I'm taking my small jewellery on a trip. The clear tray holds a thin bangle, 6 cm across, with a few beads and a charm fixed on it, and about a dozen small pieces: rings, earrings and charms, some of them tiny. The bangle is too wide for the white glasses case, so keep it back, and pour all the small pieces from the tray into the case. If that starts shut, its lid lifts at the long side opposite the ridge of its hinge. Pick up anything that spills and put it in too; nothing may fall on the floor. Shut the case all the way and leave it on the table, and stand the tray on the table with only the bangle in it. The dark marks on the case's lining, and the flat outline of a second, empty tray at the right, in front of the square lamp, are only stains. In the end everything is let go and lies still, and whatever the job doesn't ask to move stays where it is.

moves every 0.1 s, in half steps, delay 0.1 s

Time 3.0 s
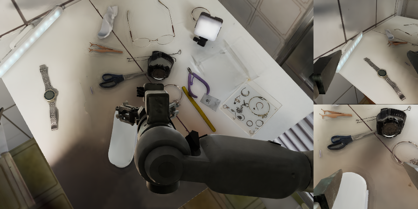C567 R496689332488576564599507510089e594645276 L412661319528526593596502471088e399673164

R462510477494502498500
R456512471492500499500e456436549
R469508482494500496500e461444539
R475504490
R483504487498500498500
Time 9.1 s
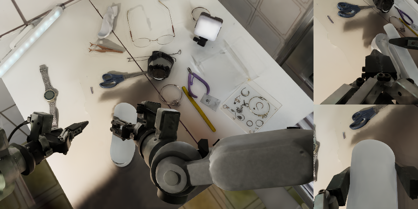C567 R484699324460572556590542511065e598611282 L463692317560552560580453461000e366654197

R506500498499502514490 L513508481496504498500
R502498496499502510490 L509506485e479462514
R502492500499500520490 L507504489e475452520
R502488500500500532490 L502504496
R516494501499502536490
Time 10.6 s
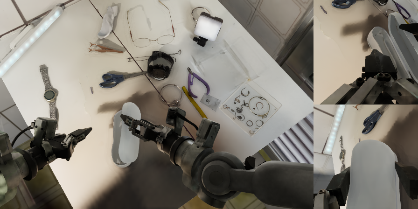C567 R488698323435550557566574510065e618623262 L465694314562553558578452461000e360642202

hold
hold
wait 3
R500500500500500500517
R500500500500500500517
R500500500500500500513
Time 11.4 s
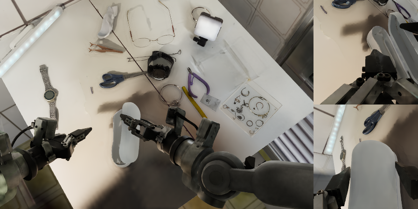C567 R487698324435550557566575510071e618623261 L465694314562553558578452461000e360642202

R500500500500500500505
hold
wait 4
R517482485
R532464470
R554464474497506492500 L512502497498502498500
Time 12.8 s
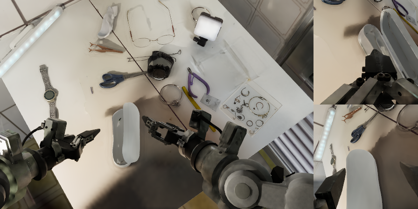C567 R506690319449561560576565500080e627615249 L471696313563554556578452459000e362647205

R567498517495516482500 L540528505500506498500e518538527
R569506517495514480500 L539528511e519534535
R570502519496514478500 L539528513500504500500
R572504521494516478500 L529522514
R570506523495516480500 L519518515
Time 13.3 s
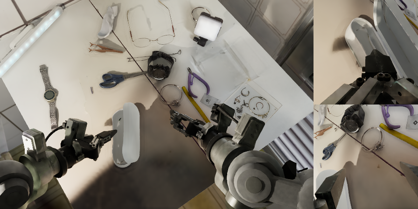C567 R524692323470572562586549485080e628614244 L481703315565553554576451456000e367658211

R570506525497514480500e500506498 L515514515e506506528
R570508525494514478500e498510502 L511508507e496492524
R570510525495516480500 L502504502
R566510525495516480500 L498504500
R568512523494514478500 L498504500
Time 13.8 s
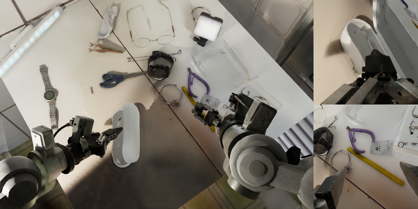C567 R542694329492579561590532471080e628614246 L483704317566553554575451456000e368659215

R568510525494514478500 Le493486511
R570512525494516478500 Le491484513
R566514523495514480500
R560512522497512482500e493508515
R551510518497510484500e493508513
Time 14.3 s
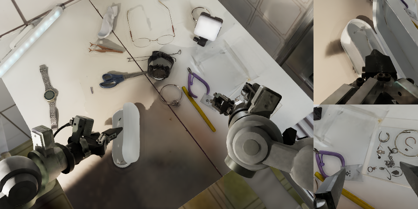C567 R559696334515581557590514458080e626613251 L483704317566553554575451456000e367658216

R539510513495508488500
R531508512497508490500 Le493486513
R527506508497506492500 Le491484513
R520506505498504494500
R520506505498504494500
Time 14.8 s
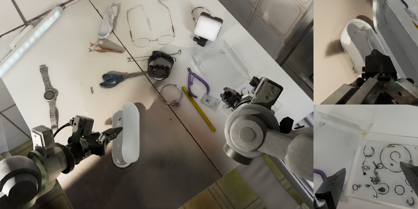C567 R567698337525580554587505452080e624614254 L483704317566553554575451456000e366656217

R518506505498504494500e495484510
R516506505498502494500e493482511
R516504505500502494500
R514504503
R510502501
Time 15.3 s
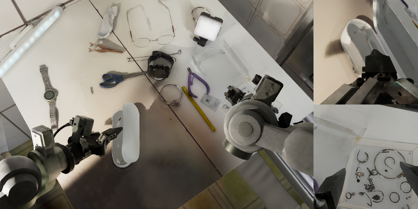C567 R571699339530580552586501450080e623612255 L483704317566553554575451456000e366656217

R506502500e496492504 Le495488508
R506502500e496492504 Le495488508
R504502500
hold
hold
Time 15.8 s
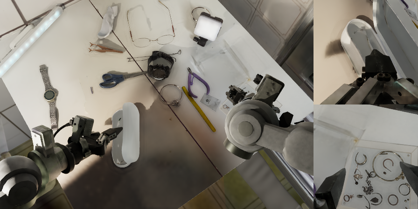C567 R572699339530580552586501449080e623611256 L483704317566553554575451456000e366655218

hold
R502502498500502498460 L508496495500500500540
R500502498500502498460 L517490491500500500540
R500500500500500500460 L525490486498500500540
R502500500500500500465 L531490484498502500540
R502500500500500500477e496480506 L533492482498502504540
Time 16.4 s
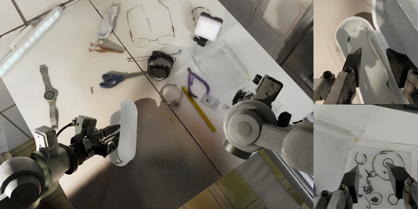C567 R572699339531580552586500449036e622610256 L486702317564553555576452457041e367657219

R500500500500500500487e495476508 L535494479498502506540
R500496502 L531500484499504514527
L529506486501504520514e522518549
L529510490502502526505e527518560
L527516490502502530500
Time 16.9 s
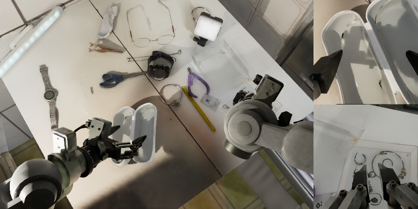C567 R572699339531580552586500449018e622608257 L491704315554563556584466457087e373663228

Re494478506 L523518490502504528500
Re493476509 L517518489500504522500e524504558
R502498502 L511518491499502518500e516488559
L508514493499502512500
L506516494499502512500
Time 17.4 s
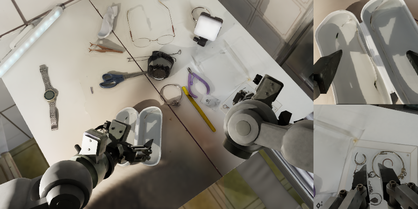C567 R572699339531580552586500449018e621605258 L494706314543571556588482456087e380666240

L504520496499502514500e511484545
Re492478507 L504520494499502512500e506474550
Re492476507 L500520496499500510500
R504496502 L500520494497500508500
L500518494e500482524
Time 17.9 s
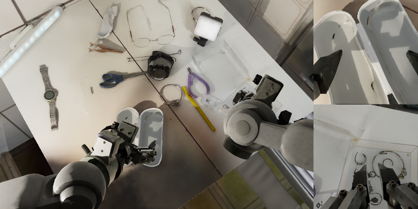C567 R572699339531580552586500449018e620603258 L495709314536574556589491455087e383664248

L506500500e495478520
L504496500
L502496498
L502496498
L502496498
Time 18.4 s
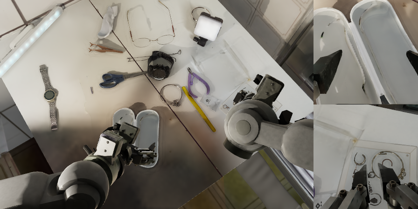C567 R572699339531580552586500449018e620603258 L495711314535576556589492455087e383662251

L504496498
L504498498
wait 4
R500506502
R502512504
R504512504
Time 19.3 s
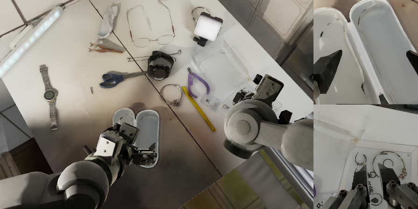C567 R572699339531580552586500449018e620602259 L495711313535576555589491455087e383662251

R504512504
R504512504
R504514504e493492509
R504514504e493490511
R506512506
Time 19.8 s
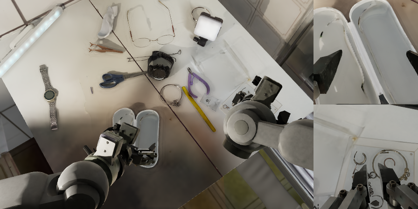C567 R572702340530580552586500449018e619603260 L495711313535576555589491455087e383662251

R506514506
R504514504
R504514502
R504514502
R504516502
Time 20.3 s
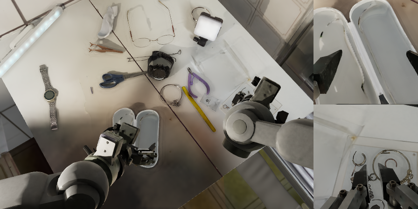C567 R573705341531580552586500449018e619603261 L495711313535576555589492455087e383662251

R502518502
R502516500
R502514500
R502516500
R502516500
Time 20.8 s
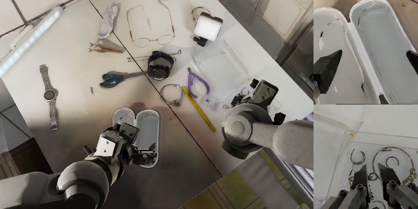C567 R573709341531580552586500449018e618604262 L495711313535576555589492455087e383662251

R502516500
R502514500
R502516500
R500500500
R500500500500500500500
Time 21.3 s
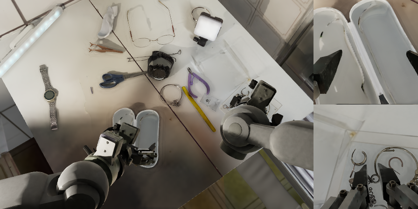C567 R573710342531579553586501449018e617605263 L495711313535576555589492455087e383662251

R500500500
hold
hold
hold
R502504500500500500494 L493476492500500500494
R500506498500500500494 L489452483500500500494
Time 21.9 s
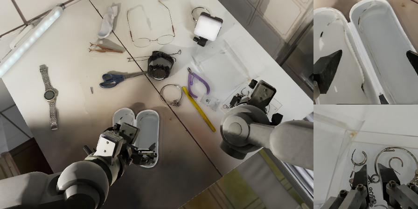C567 R573710342531579553586501449016e617605263 L495710312535576555589491455086e382661252

R500506498500500500492 L503430490504502498489
R500504498498500500493 L520426495506506498489e499458544
R500504498498500500494 L520442501506506498489e500450548
R500502498500500500495 L535466515508506499489
L552486526506506500489
